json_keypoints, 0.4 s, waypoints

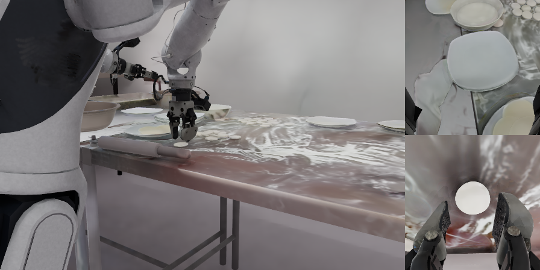R 401 -48 25, -1 0 -100, -4 -100 0, 47. L 553 239 198, 95 -15 -29, -17 -99 -4, 120. Camera -444 -743 257, 79 58 -20, 59 -81 0
{"right": {"points": [402.3, -48.7, 144.9, 402.8, -14.8, 24.9, 399.9, -82.1, 24.8]}, "left": {"points": [440.1, 257.2, 232.4, 541.7, 170.1, 195.0, 565.3, 308.2, 200.2]}}

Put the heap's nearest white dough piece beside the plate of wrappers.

{"right": {"points": [506.1, -70.9, 157.8, 506.6, -37.6, 37.5, 506.0, -106.1, 38.1]}}
